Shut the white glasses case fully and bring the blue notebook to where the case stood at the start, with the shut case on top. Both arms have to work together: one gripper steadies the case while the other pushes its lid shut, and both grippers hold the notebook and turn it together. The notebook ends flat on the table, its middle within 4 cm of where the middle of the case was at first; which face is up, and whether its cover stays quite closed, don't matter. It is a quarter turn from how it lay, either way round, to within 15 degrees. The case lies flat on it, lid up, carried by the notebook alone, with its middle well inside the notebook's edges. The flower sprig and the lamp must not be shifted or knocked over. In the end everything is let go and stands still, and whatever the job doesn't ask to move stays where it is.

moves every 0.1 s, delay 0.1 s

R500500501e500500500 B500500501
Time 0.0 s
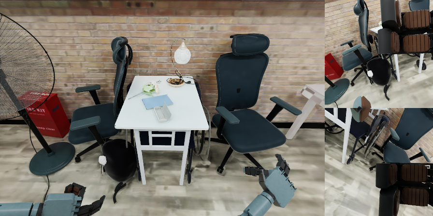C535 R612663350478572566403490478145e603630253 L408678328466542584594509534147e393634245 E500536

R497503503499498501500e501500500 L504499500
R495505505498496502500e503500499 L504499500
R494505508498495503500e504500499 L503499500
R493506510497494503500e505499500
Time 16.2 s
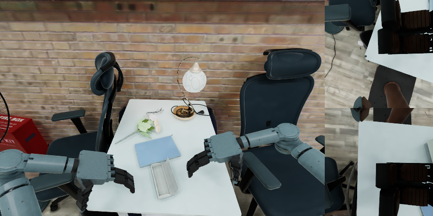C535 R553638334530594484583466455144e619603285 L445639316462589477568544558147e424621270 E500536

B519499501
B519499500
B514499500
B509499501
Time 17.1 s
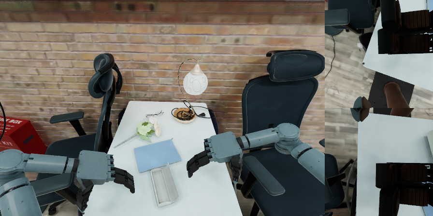C535 R554638335530594484583466456144e621603286 L446639316462589476568544559147e426621269 E500538

E500602
E500555
E500512
hold
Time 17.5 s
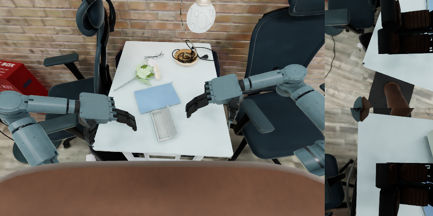C555 R550630336530594484583466456144e617595287 L442630316462589476567544559147e423613269 E500556

hold
R497505500 L508505504500502501500
R495511501 L515510509500504503500
R492515502 L518513511499505503500
R490517502 L521514512499505503500
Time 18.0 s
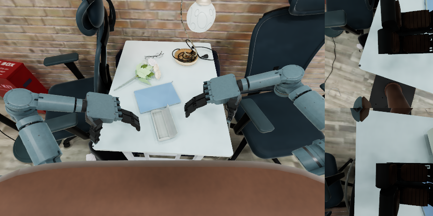C555 R549632337530594485583467456144e616595288 L446634318459588477568547556146e423612269 E500556

R490517502 L518514509499504502500
R491517502 L514514507
R493513501 L510514505
R494510501 L507512503
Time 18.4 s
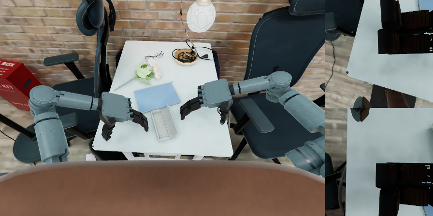C555 R545639338530594485583466456144e612597288 L453640323456587478570549553146e425611270 E500556

R497506501 L503506502
hold
hold
hold
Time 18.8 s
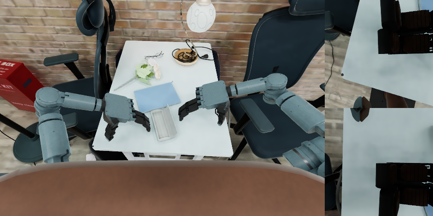C555 R544642338530594485583466456144e610597288 L454643323456587478570549553146e426611269 E500556

L500501500
L500502500
L500503500
L500503500
hold
L500502500
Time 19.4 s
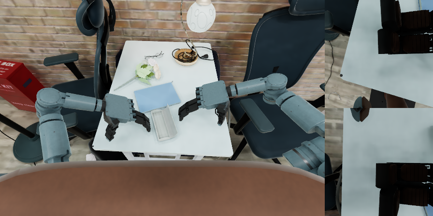C555 R544642338530594485583466456144e610597288 L454643323456587478570549553146e426611269 E500556

L500503500
L500502500
L500502500
L501502500
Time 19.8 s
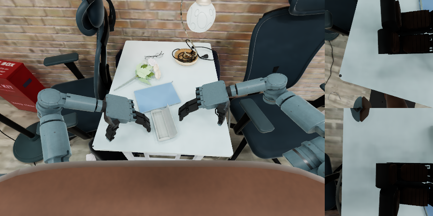C555 R544642338530594485583466456144e610597288 L455644323456587478570549553146e426611269 E500556

L501502499
L500502499
L500503500
L500503500
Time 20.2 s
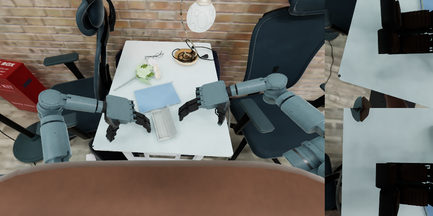C555 R544642338530594485583466456144e610597288 L455645323456587478570549553146e426611268 E500556

hold
L500501500
L500502500
L500503500
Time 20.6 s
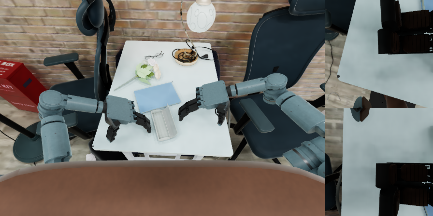C555 R544642338530594485583466456144e610597288 L455646323456587478570549553146e426612268 E500556

L500503500
L500502500
L500502500
L500502500
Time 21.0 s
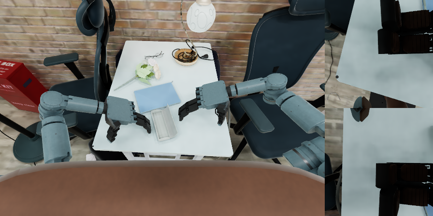C555 R544642338530594485583466456144e610597288 L455647323456587478570549553146e425612268 E500556

L500502500
L500503500
L500502500
L500502500
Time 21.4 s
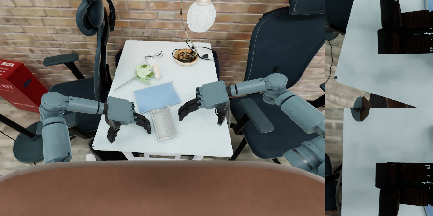C555 R544642338530594485583466456144e610597288 L455648323456587478570549553146e425612268 E500556

L500503500
L500500500
L500500500
L500500500
L500499500
L499499500
R497501499 L502496502
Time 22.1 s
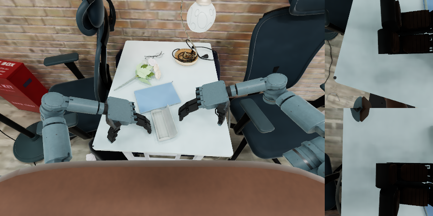C555 R544642338530594485583466456144e610597288 L455648323456587478570548553146e425612268 E500556

R495503499 L504494504
R494504499 L508503503502497493500
R493504499 L513513502504493486500
R490501498 L512515499503492486500
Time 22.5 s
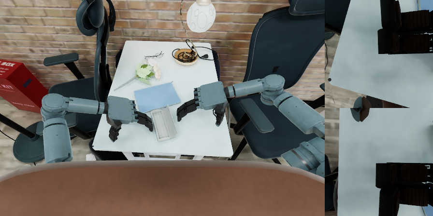C555 R542643338530594485583466456144e609598288 L457648325463591480572542556146e426612266 E500556

R488498497 L509513497502494487500
R485497496 L505507498501497493500
R483496495 L503502499
R482497495 L502500500
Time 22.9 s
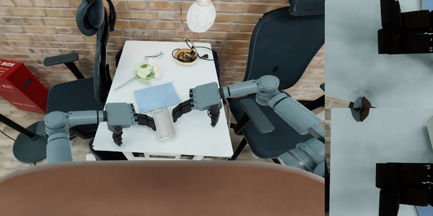C555 R536642337530594484583466456144e607599288 L461653324478595480572530562146e428615260 E500556

R482499496 L501500500
R482500496 L501500501
R482501495 L501500501e495502499
R485501495 Le494503499
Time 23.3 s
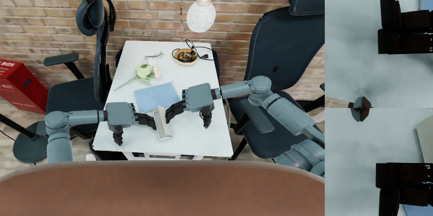C555 R528642335530594484583466456144e603600288 L461653325478596480572530562145e428614260 E500556

R488501497 L500501500
R491503498
R493504498
R496502499
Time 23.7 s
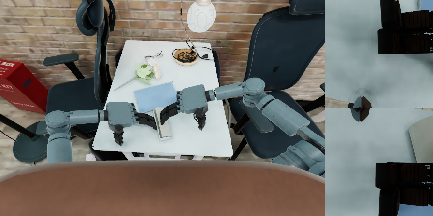C555 R523643334530594485583466456144e601600288 L461653325478596481572530562145e427615260 E500556

hold
hold
hold
R500501500
R500502500
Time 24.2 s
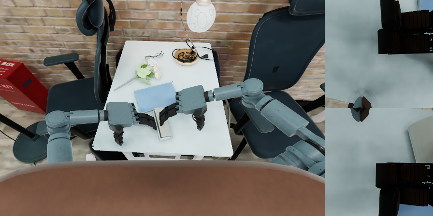C555 R522643333530594484583466456144e600600288 L461653325478596481572530562145e427615260 E500556

R500502500
R500502500
hold
R500502500
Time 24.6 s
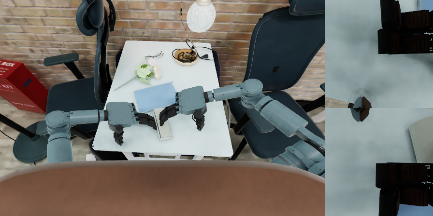C555 R522644333530594485583466456144e600601287 L461653325478596481572530562145e427615260 E500556

R500503500
R500502500
R500502500
hold
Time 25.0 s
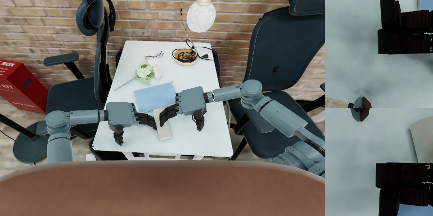C555 R523645333530594485583466456144e600601287 L461653325478596481572530562145e427615260 E500556

R500502500
R500502500
R500502500
R500503500
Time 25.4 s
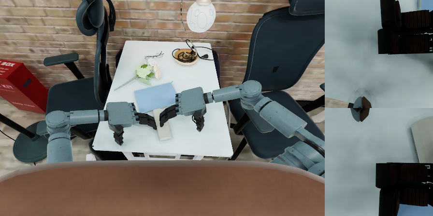C555 R523646333530594485583466457144e599601287 L461653325478596481572530562145e427615260 E500556

R500500500
R500500500
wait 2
R498496500 L485491496
R496491500 L470483492
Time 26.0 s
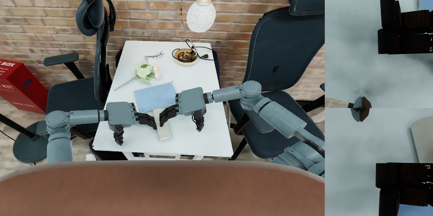C555 R522646333530594484583466456144e599601287 L461652324478596480573529562145e426615260 E500556

R485495498 L467485494
R475501495 L469486497
R477506495 L476490509499494502500
R483511496 L482495520498488503500
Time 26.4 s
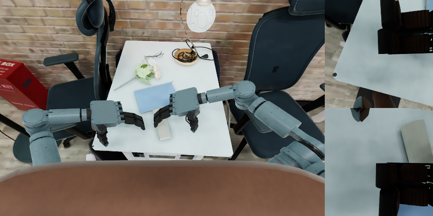C555 R515645332530594484583466456144e596601287 L448646322478595479571530563145e421617261 E500556

R493515497 L485496529498482504500
R501519499 L487496535498478505500
R511511499500502500500 L490496536498478505500
R519502498 L492496536497478504500
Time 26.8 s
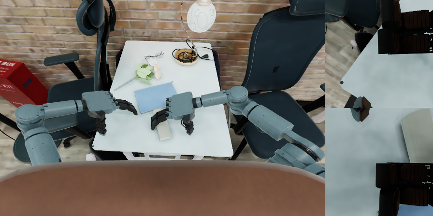C555 R513651332530594485583466456144e593602286 L441644335479593469548537579145e423615264 E500556

R530501499500503500500 L495497526498484503500
R537501499500505500500 L497498517499490502500
R544502499500505500500 L499502509500495501500
R548502498500505500500 L501505502
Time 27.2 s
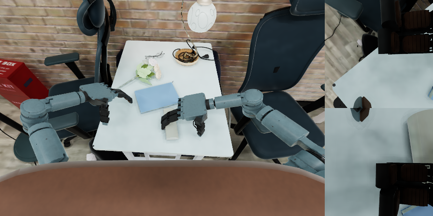C555 R527651331529594483581467451145e604605281 L438643346483591463528541587145e428612266 E500556

R547501498500506499500 L501507500
R546501498500506499500 L500508500e493505496
R541501498500505500500 L500505500e492505497
R535501498500504500500 L499502499
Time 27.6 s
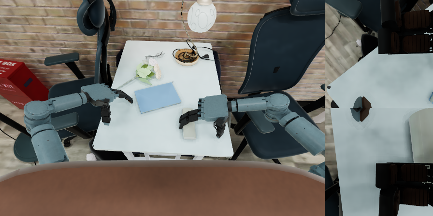C555 R547652330528594481576466445145e617607274 L439646346483591463527541587145e427613265 E500556

R523500499
R513499500500502500500
R498489501
R486480502
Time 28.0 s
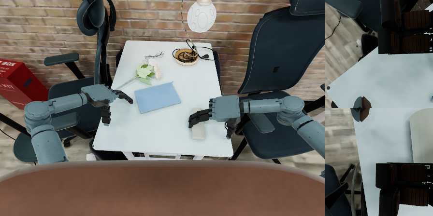C555 R555651329527594479574466442145e622607271 L439646346483591463527541587145e427613265 E500556

R484485514500503499500
R487491526500507498500
R488494545499515497500
R488495561499521496500
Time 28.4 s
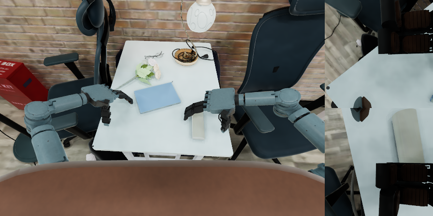C555 R549645338526593475567464436145e619604276 L439646346483591463527541587145e427613265 E500556

R490496564499520495500 Le495502500
R492497563499519495500 Le494502500
R493498546500512497500
R494501530500504499500
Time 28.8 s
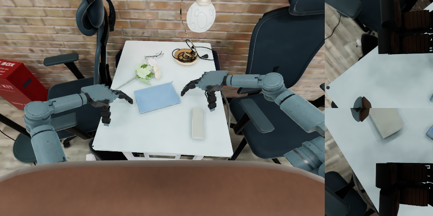C555 R545644364524591466543458420145e609596289 L439646346483591463527541587145e426614264 E500556

R495505519
R496509511
R498505505
R498500501
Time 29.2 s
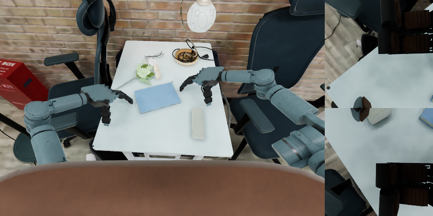C555 R544647372524591465541458419145e601592294 L439646346483591463527541587145e426614264 E500556

hold
hold
hold
R499505499 L502504502
R497509498 L504508503
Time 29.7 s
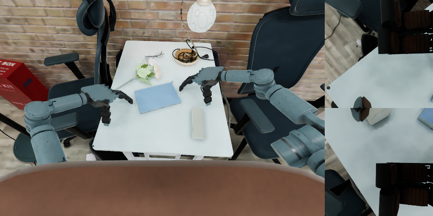C555 R544647372524591465541458419145e600592294 L439647346483591463527541587145e425614264 E500556

R495508498 L506507502
R494507498 L506505502
R493504497 L506503502
R493501497 L507501502
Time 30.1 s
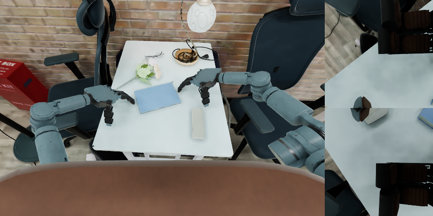C555 R542649372524591465541458419145e599593294 L441649348483591463527541587145e426614264 E500556

R494500498 L507500502
R495500499 L505500501
R498500500 L502500500
L501499500
